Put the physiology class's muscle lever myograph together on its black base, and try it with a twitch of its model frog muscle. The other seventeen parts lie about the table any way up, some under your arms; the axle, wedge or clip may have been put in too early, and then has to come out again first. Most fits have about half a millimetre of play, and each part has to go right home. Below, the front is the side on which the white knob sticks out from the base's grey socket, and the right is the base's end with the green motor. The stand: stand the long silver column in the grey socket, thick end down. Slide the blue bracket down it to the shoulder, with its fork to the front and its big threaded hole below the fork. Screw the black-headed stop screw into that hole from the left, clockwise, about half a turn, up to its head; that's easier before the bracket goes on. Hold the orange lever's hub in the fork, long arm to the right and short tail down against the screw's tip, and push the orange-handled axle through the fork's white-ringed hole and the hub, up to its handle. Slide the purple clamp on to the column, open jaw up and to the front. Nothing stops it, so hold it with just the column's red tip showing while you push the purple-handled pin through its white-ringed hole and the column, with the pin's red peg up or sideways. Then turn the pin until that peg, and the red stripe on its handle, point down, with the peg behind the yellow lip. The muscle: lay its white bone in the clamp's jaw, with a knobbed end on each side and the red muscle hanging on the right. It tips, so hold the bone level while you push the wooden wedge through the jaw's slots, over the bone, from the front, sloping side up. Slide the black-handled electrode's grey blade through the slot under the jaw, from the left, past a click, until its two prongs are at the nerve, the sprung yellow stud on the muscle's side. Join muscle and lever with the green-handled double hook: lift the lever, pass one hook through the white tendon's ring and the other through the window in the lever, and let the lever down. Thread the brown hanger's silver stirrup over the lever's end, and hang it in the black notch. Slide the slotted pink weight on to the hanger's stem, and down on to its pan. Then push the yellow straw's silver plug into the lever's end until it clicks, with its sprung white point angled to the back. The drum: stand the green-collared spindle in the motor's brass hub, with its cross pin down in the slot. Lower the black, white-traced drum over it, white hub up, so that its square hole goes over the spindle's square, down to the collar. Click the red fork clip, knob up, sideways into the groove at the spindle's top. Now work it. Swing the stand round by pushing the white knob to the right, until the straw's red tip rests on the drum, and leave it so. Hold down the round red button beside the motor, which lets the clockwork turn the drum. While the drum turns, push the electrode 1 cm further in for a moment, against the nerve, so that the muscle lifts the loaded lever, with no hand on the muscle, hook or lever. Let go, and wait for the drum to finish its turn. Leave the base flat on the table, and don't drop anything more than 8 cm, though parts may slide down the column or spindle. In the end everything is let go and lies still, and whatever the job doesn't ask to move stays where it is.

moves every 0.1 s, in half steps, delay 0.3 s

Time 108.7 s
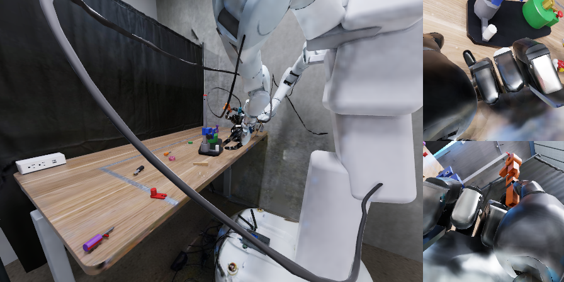C515 R528516501450438440568429518011e637460536 L514554424417552519543540581033e518458321

L467488487511476472500
L467490487511476472500
L474496483513472467500e511448491
L464492487516468465500e513458490
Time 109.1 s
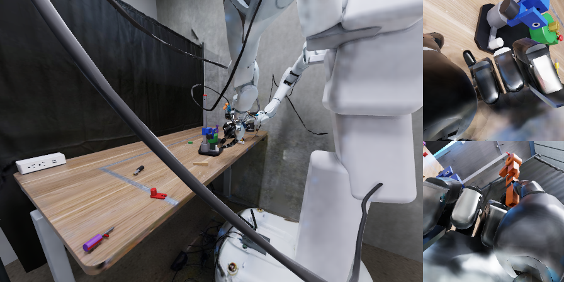C515 R528516501450438440568429518011e637460536 L507551422427567510536525590033e522450315

L459490490514468468500
L457490495512472474500
L458488504513474476500
L456486508513472476500
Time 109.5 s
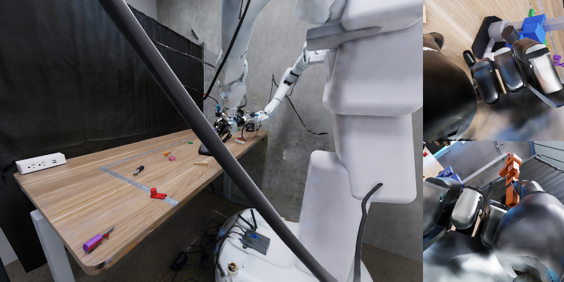C515 R528516501450438440568429518011e637460536 L502550420443582504521509597033e523443315

L455486511514472477500
L451486515515472479500
L451488515514472477500
L448488518514472477500
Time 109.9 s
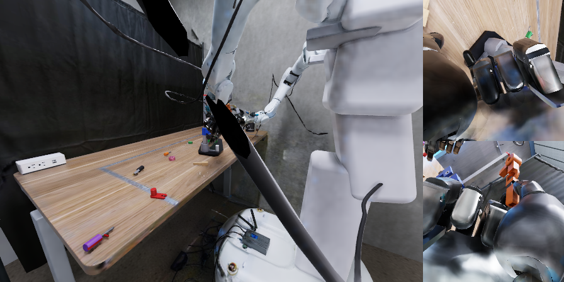C515 R528516501450438440568429518011e637460536 L496548422456590503505499600033e522442315

L445488517514472480500
L443492518514470480500
L442492521514470480500
L442494521514470480500
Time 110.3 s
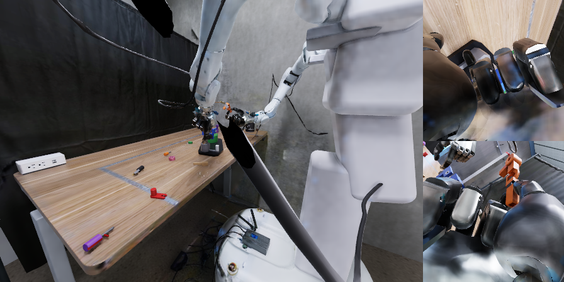C515 R528516501450438440568429518011e637460536 L487546425472596505484490598033e519440318

L442494523514470480500
L441498522514470480500
L439500523515470482500
L438502521515470482500e472496538
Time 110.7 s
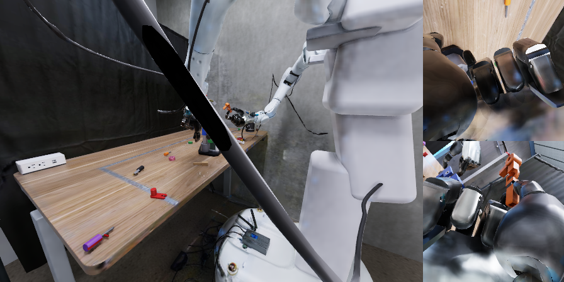C515 R528516501450438440568429518011e637460536 L477545429486599510461485591033e514440323

L439502523515470482500e471498541
L439508518512470481500
L440514517514470480500
L439514523515470482500
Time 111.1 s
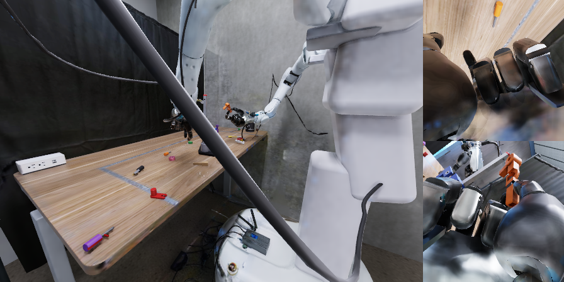C515 R528516501450438440568429518011e637460536 L465545434497598519440483578033e509440329

L438514521515470482500
L440518520515470482500
L440518520515470482500
L448522518513472483500
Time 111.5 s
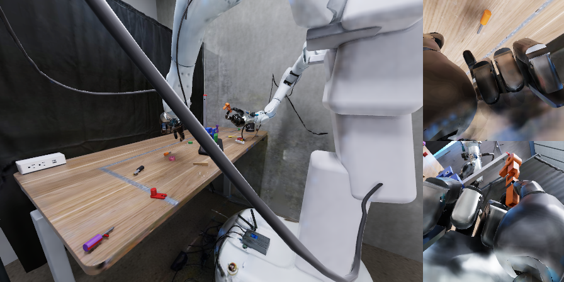C515 R528516501450438440568429518011e637460536 L454548438507596528422487562033e505444336

L455520515512476486500
L465518512510482489500
L478508506506490494500
L481504507504492495500
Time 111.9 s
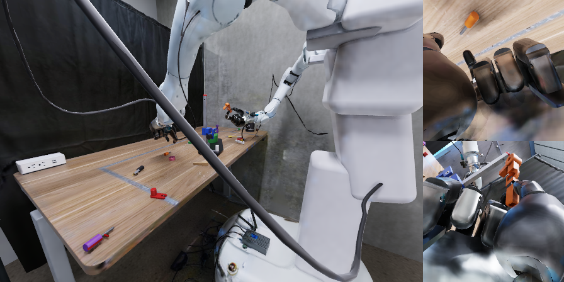C515 R528516501450438439568429518011e637460536 L444553441512591539411493544033e503449342

L479504508506490494500
L482508509506490494500
L484508505504492495500
L485504507505492497500
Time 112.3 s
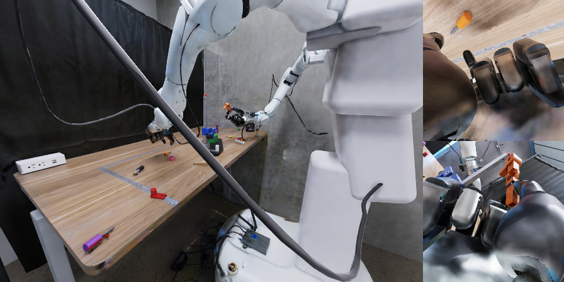C515 R528516501450438439568429518011e637460536 L440555442514589543407496538033e502453345

L484502508505492497500
L485504507504492495500
L489502504504494495500
L492500502
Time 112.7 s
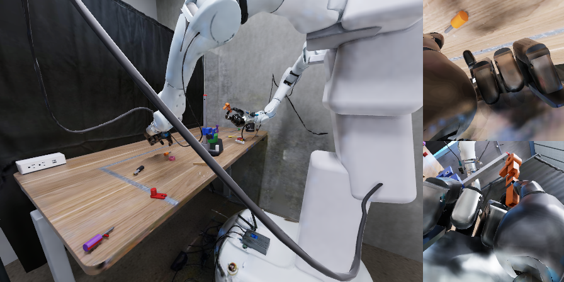C515 R528516501450438439568429518011e637460536 L437557443514587546405498532033e502455347

L496498500
L497496502
L499496503
L499496503
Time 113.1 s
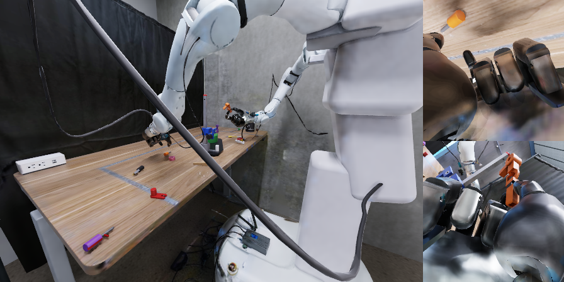C515 R528516501450438439568429518011e637460536 L436557443515586548405500530033e502457348

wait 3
L497516499490490503500
L496534498481480504500
L507540508485484502500
L512536512491492501500
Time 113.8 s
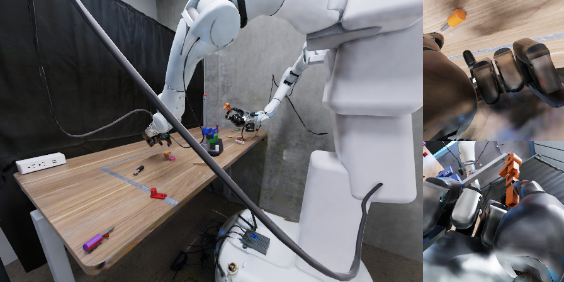C515 R528516501450438439568429518011e637460536 L434558443512588547404499526033e502457349

L506532506493494500500
L504520502
L502514503
L499514503
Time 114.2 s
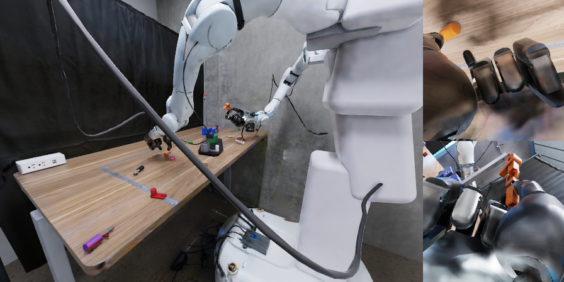C515 R528516501450438439568429518011e637460536 L435565444508591540402500518033e501457352

L503516505
L501516506
L500516504
L500516504
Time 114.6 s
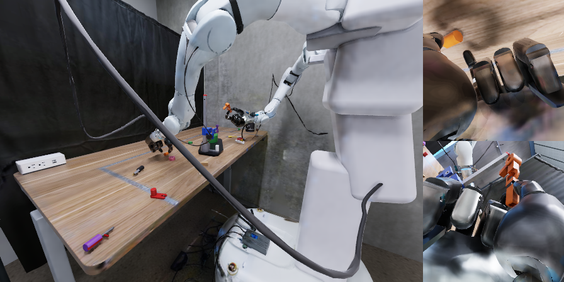C515 R528516501450438439568429518011e637460536 L436568445507592539402500518033e501459354

L501510502
L500504500
hold
hold
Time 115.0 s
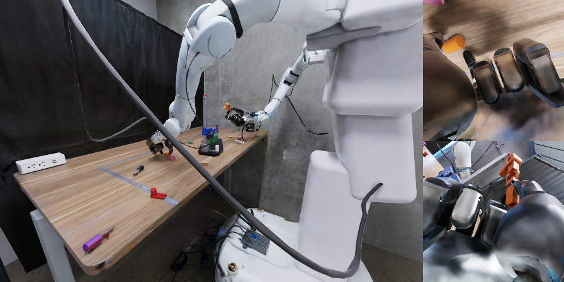C515 R528516501450438439568429518011e637460536 L436570446507592539402501518033e501461356

L500504500500500500487
L500506500500500500487
L501506502500500500494
hold
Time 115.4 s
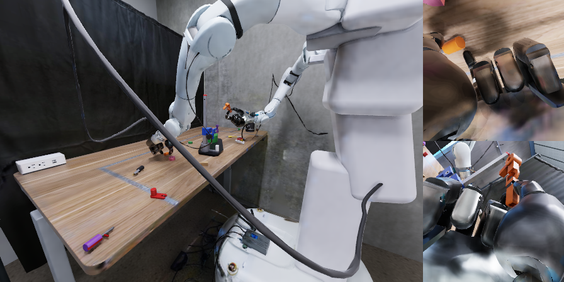C515 R528516501450438439568429518011e637460536 L436570446507592539402500517026e501461356

hold
hold
hold
L500500500500500500479
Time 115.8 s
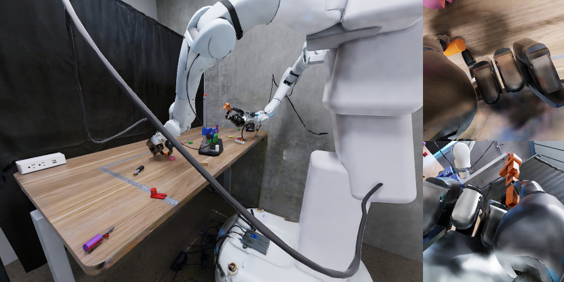C515 R528516501450438439568429518011e637460536 L436571446507592539402500517022e501461356

L500500500500500500479
L500500500500500500491
L500500500500500500491
L500500500500500500491
hold
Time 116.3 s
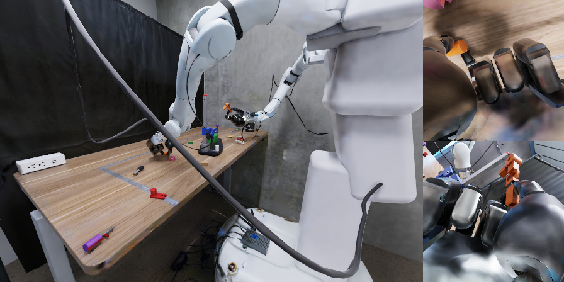C515 R528516501450438439568429518011e638459537 L436571446507592539402500517013e501461356

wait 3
R493492492503498489492 L492474514498496501491
R485482483508496479492 L483450526496494500491
R485472483508496481492 L484440535
R485476483507496484492 L476464549497494499491
R485488483508496481492 L469492558493488497491
R485488483508498481492e507458503 L464498568493488497491
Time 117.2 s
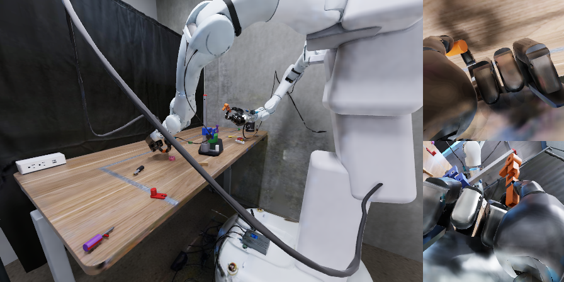C515 R526514498445446436559421516011e641454537 L433564449506592538401500515013e500459360

R489488490504498488492e495466503 L470498544495492499491
R490498487506498487492 L467490538493490497491
R489508486508498481492 L465484547492484491491
R486504480507496480492 L460472566492484491491
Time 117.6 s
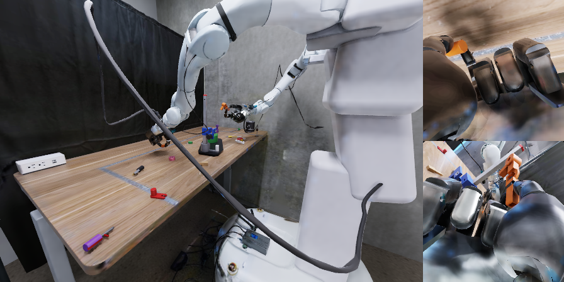C515 R523513495440457432548413512011e644447537 L427563461506594534400504507013e500458373

R488498488504496488492 L469478542495488496491
R486508485506496487492 L476462522496486489491
R482524483508498479492 L484450516494480478491
R484518481508498481492e468470505 L484438528497484483491
